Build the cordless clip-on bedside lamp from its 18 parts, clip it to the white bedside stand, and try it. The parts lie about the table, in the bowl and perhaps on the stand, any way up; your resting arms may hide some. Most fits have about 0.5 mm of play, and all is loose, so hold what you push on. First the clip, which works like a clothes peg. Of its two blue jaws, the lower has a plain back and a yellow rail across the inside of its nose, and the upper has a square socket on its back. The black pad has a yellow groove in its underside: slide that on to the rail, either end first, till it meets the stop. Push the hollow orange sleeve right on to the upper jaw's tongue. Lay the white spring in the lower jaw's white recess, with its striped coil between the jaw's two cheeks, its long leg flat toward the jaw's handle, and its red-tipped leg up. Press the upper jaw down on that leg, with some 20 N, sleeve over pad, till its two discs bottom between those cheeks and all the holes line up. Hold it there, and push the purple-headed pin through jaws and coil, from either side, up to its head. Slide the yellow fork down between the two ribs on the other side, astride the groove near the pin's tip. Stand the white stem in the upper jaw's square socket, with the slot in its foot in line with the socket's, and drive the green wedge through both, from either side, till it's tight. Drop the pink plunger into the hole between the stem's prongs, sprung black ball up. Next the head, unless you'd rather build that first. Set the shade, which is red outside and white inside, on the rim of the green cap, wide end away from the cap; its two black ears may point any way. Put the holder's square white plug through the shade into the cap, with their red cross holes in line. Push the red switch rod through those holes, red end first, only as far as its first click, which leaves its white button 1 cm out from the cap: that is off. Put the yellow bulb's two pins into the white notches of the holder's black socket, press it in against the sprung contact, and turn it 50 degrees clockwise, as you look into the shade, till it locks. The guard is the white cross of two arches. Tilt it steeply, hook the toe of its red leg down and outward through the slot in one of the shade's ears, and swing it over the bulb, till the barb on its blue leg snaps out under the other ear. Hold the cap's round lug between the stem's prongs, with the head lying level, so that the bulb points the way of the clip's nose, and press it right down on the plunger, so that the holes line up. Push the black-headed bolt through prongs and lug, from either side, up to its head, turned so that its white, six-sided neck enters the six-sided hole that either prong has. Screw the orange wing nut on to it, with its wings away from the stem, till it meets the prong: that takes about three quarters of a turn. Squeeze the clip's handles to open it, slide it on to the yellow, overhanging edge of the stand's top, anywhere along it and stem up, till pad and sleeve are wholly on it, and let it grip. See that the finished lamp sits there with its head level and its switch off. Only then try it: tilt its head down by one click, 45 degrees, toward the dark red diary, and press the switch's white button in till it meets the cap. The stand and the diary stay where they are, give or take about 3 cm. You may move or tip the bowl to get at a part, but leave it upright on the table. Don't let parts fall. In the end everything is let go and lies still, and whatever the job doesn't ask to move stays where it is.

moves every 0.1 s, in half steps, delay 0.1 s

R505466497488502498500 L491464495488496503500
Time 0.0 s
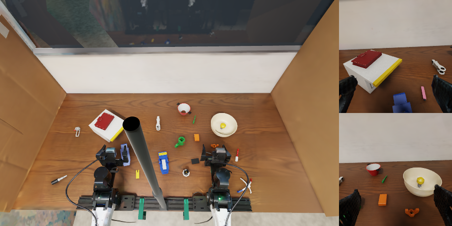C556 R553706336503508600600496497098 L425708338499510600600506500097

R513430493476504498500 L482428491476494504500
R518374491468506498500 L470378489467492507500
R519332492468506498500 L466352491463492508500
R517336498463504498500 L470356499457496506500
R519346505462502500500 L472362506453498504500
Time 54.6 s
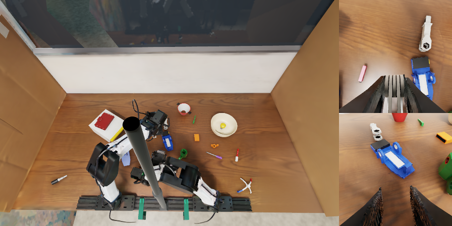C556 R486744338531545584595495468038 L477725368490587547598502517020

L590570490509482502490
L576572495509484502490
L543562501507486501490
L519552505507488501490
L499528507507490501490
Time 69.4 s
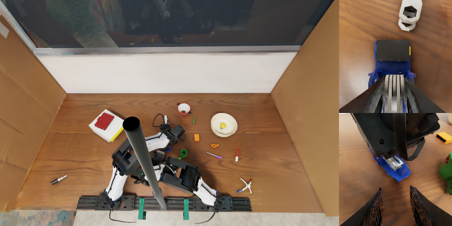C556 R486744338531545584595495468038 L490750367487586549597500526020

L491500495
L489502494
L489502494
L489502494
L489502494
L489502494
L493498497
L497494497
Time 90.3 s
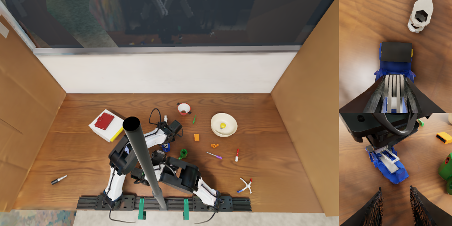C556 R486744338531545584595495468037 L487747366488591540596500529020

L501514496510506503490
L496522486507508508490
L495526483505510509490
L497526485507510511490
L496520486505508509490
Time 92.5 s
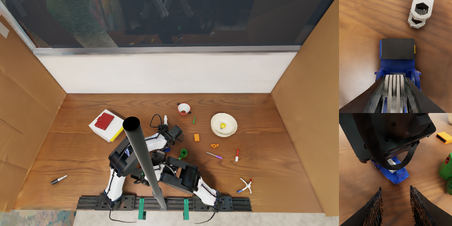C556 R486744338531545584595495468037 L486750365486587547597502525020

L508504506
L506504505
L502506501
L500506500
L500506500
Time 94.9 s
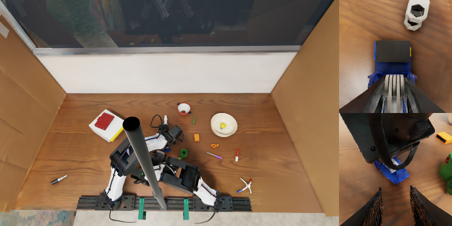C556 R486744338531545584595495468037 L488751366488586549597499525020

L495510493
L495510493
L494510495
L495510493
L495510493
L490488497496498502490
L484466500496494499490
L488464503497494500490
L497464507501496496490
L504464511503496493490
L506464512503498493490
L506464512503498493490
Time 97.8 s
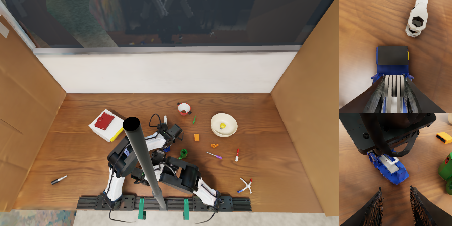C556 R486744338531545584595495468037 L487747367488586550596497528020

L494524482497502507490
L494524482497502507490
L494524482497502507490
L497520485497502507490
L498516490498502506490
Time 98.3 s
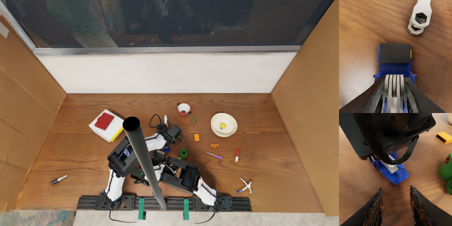C556 R486744338531545584595495468037 L486748365487586550596499528020

L497514495
L495514496
L497510497
L498506499
hold
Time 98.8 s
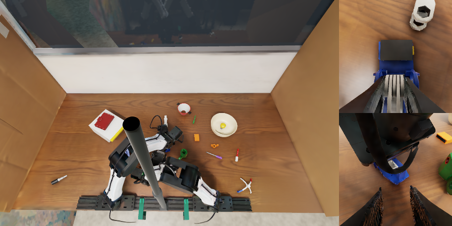C556 R486744338531545584595495468037 L486750365485586550596501528020

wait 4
L504486498
L508474496500504503490
L506480499
L508482509503500497490
L504484514504498495490
L503490515504496495490
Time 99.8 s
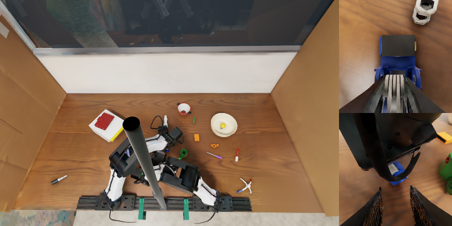C556 R486744338531545584595495468037 L486750363484586548596504526020

L502496514502496494490
L502498514502496494490
L503498512
L502498510
L501496508
L502494510
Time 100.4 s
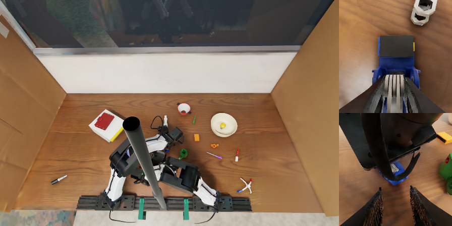C556 R486744338531545584595495468037 L486751364484586548596503527020

L502494510
L504494508
L504494508
L504494508
L504494508
L505496504
L503498503
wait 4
L503486497502504504490
L506474492503508505490
L502480494503506505490
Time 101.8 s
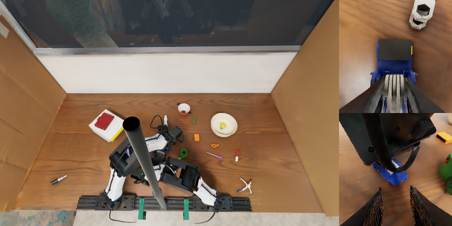C556 R486744338531545584595495468037 L487750365485586549596501528020

L496488499503504505490
L494490501503502503490
L493496499
L494502498
L494504495500502503490
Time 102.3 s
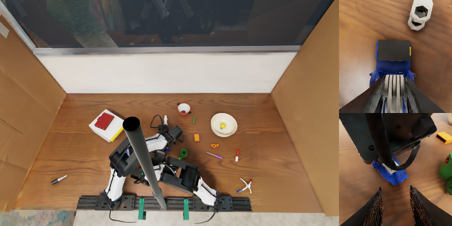C556 R486744338531545584595495468037 L487750365486586550596500527020

L489506491
L489506491
L489506491
L488506490
L489506491
L489506491
L491504492
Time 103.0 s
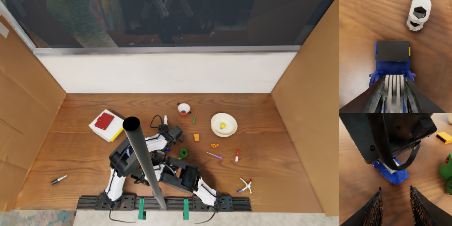C556 R486744338531545584595495468037 L487750365486586549596500527020

L494500495
L496498499
L497496500
L500496500
L500494500
L500496500
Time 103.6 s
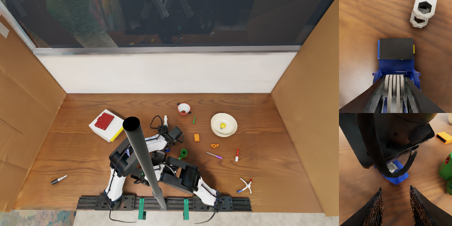C556 R486744338531545584595495468037 L486751364485586549596502526020

L500496500
L500496500
L500496500
L500496500
L501496498
L503496500
L503496500
L502496501
L502496501
L503496500
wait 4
L507486498502502501490
L512472494503504503490
L509478502
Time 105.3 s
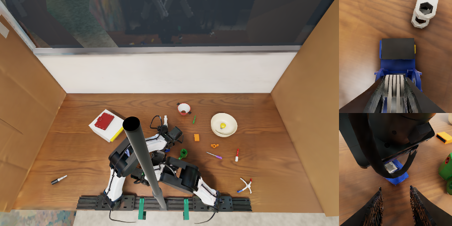C556 R486744338531545584595495468037 L485750364484586548596503526020

L511488509505500497490
L510500510
L508508509
L505514509501498496490
L501516506
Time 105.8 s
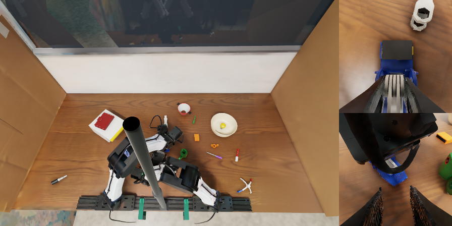C556 R486744338531545584595495468037 L486748364485585550596502526020

L502516501
L503516500
L503516500
L503516500
L503516500
L501516498
L500516497
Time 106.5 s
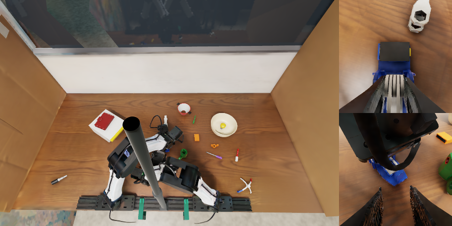C556 R486744338531545584595495468037 L486748365486585551596500527020

L500516497
L500514497
L498508499
hold
hold
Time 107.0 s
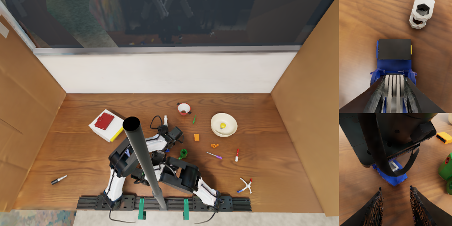C556 R486744338531545584595495468037 L486750364485586550596501527020

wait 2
L497504500
L497508500
L496508499
L496508499
L496504499
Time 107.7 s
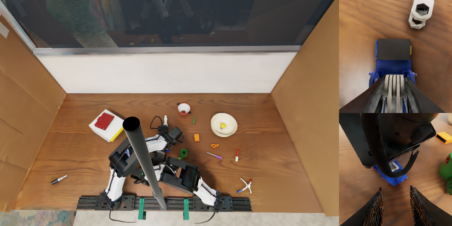C556 R486744338531545584595495468037 L487751365486585550596500527020

L497504500
L496504499
L496504499
L496504499
L496504499
L496504499
L496504499
L496502499
L497502497
hold
L498502499
L498502499
L498502499
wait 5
L493480502497498500490
L491460505497496497490
L495458509498496496490
L510458513503498490490
L520458516507500488490
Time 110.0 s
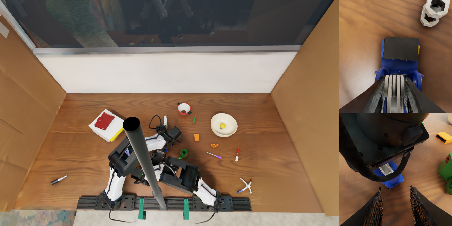C556 R486744338531545584595495468037 L483751363482587546596505528020

L522458518507500488490
L522458515507500488490
L522458515507500488490
L520458516509500489490
L519462515508500491490
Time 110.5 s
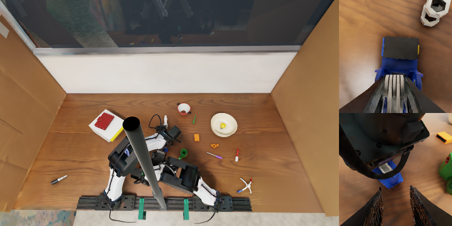C556 R486744338531545584595495468037 L483750364483587546596504528020

L511474512507500495490
L505490504
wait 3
L496506499502504501490
L496510499503508503490
L491516495502510504490
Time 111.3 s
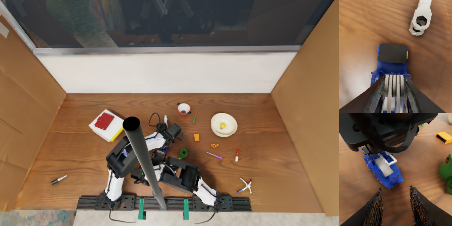C556 R486744338531545584595495468037 L486745366487586550596498527020

L483522489499512507490
L480528487498512509490
L480528487498510509490
L480528487495506509490
L480528487494504511490
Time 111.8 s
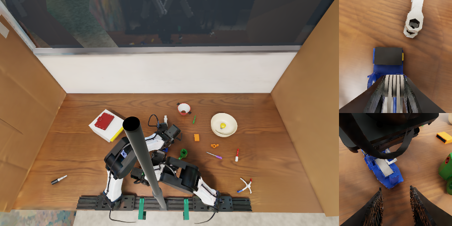C556 R486744338531545584595495468037 L486745366491584553597497522020

L480528487492504509490
L480528487492502509490
L480528487494502508490
L480528487494502508490
L480528487494502508490
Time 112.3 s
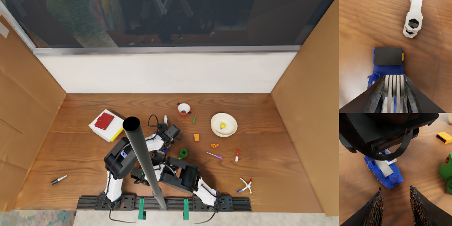C556 R486744338531545584595495468037 L486746366491584553598498521020

L485522490495500506490
L486522492493500505490
L486522492493500505490
R498496493 L491510492493500505490
R496494486 L494500495495498503490
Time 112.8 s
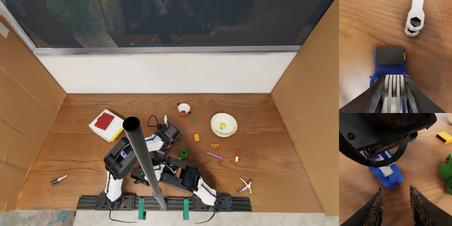C556 R486744338531545584595495468037 L486746366491584553598498520020

R491492485 L497492500
R486490486 L509482508
R480488487502500507500 L518474512503500493490
R479488491502500510500 L523470516505500491490
R478490495502500510500 L523472513499500494490
